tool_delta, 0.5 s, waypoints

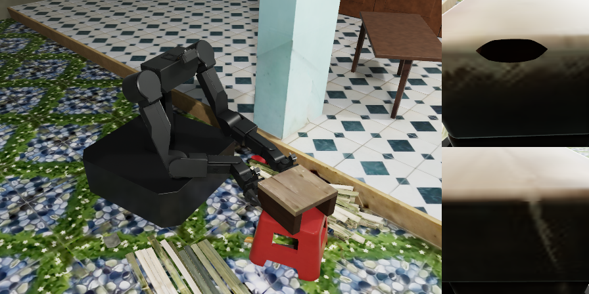R 186 1127 1255, 54 17 -83, -84 1 -55, 68. L 348 1133 1360, 52 19 -83, -84 -1 -54, 70. Base. Camera 1412, 0 56 83, 100 0 0

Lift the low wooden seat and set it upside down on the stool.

R497502500500499500501 L500500500500500500501 B500500500
